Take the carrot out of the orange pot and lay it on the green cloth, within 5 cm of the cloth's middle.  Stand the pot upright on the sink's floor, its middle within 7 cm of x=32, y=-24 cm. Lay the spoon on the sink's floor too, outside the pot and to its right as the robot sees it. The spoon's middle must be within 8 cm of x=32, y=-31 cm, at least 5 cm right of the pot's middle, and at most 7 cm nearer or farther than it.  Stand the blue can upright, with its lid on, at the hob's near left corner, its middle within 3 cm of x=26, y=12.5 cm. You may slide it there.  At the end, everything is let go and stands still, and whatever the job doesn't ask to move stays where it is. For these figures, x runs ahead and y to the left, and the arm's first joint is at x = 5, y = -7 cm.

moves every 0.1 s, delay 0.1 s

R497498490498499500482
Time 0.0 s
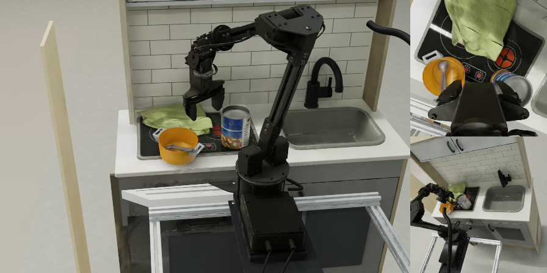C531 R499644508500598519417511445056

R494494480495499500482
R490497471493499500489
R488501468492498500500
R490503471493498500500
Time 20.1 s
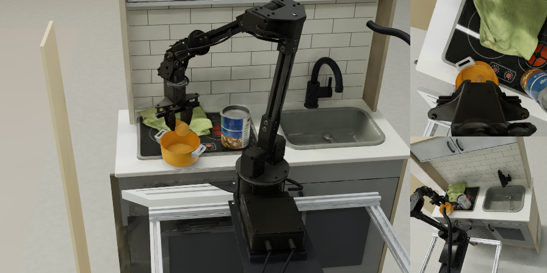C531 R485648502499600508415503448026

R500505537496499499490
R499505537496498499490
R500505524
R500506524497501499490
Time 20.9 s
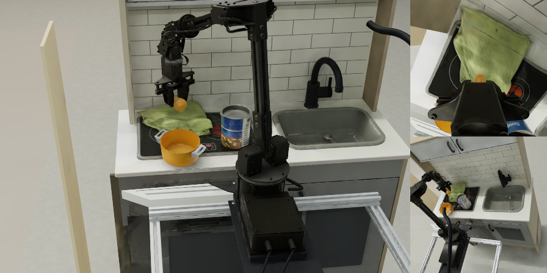C531 R482648530501600504419503442026

R501514516497500500490
R502516507
R502518503
R502520503
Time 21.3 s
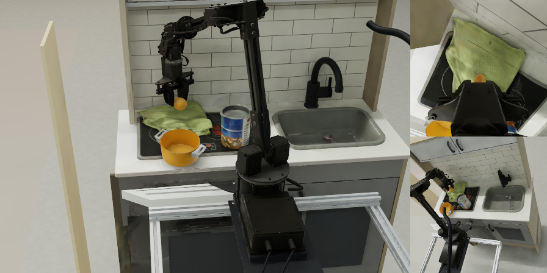C531 R482652534501600501419502441026

R501518503
R502513502
R502512501
R501512500
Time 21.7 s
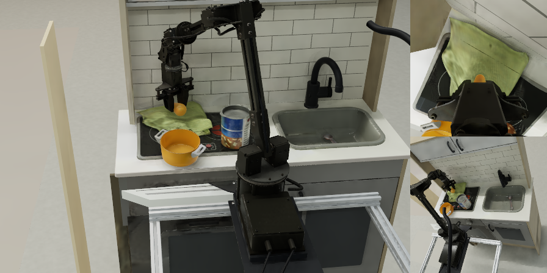C531 R482655535501600502419502441026

R502513500
R502514499
R502514499
R502512499
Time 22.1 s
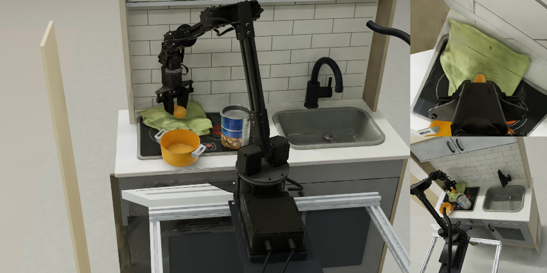C531 R482658536501600502419502441026

R502509499498501500514
R502508499498501500514
R502508498498500500512
R503507499
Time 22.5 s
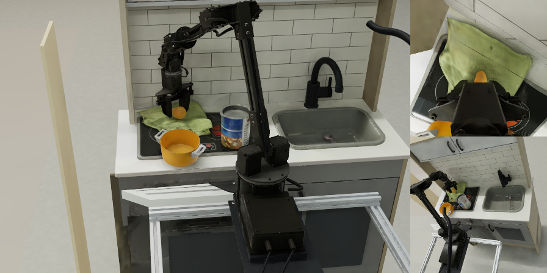C531 R482659536501600502419502441038

R502506499
R502504499
R501503499
hold
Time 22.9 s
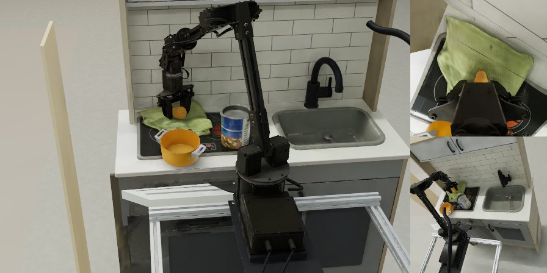C531 R482660535501600501419501441039

hold
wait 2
R500489501
R499477502
R501470491501499501500
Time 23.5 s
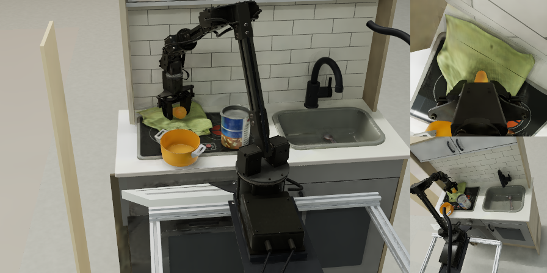C531 R483659534502600498419501441039

R503464483503498502500
R508475472502496503485
R511490466501494503485
R508496470502494502491
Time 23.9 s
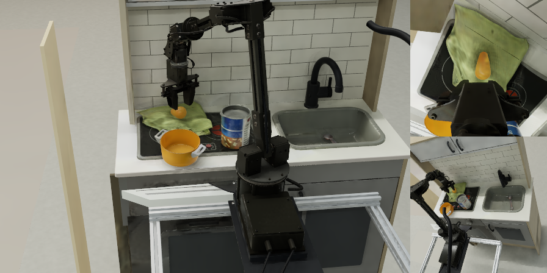C531 R486651528499600500421500439030

R507495472503494503500
R508496471502494504500
R508496473502495503500
R504496484502497502500
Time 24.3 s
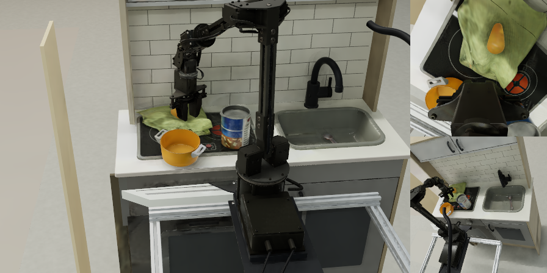C531 R491651515496600501426498433025

R502496487502497502500
R503496487502497502500
R503496486502497502500
R502496489502497502500
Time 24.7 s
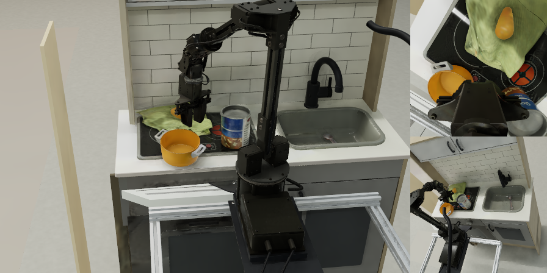C531 R493651510495600501428497431025

R501497491502497502500
R500496494502498502500
R500498494
R500499494
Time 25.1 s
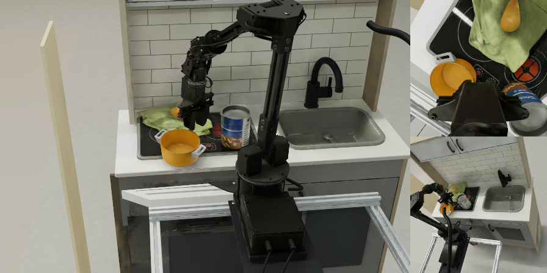C531 R494651507493600502430496429025

R500500493501498501500
R500499495
R499498498
R498497499
